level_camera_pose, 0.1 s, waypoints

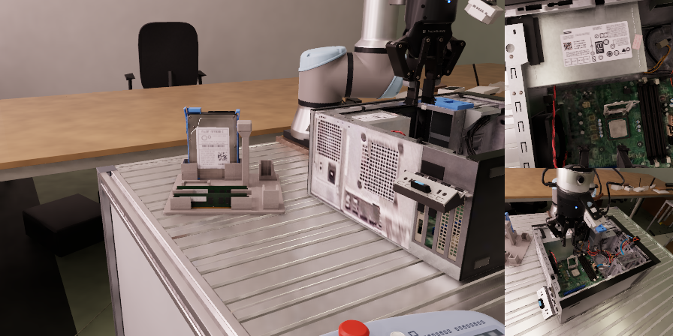R 275 135 760, 0 100 1, 94 0 34, 24. Camera 357, 0 33 95, 100 0 0
R569534440500600501594500534024

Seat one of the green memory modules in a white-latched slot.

R552533442500600501600500500024
